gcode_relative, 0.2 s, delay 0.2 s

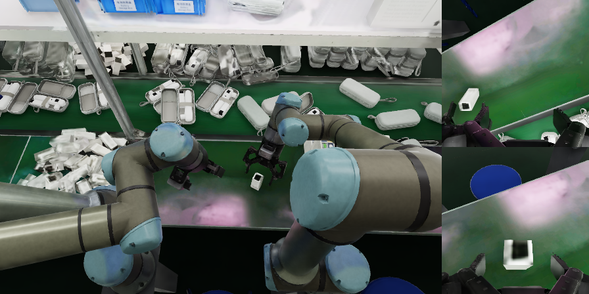R 311 -112 53, -47 24 -85, 45 89 0, 88. L 276 74 220, 30 -15 -94, 46 89 0, 87. Camera -92 14 964, 50 1 -86, 3 -100 0

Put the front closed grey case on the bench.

T1 G91 G1 X0.7 Y0.5 Z8.1 A-2.3 B-4.7 C0.1 S87.6
T2 G91 G1 X0.7 Y7.6 Z9.3 A0.1 B0.0 C1.1 S87.4
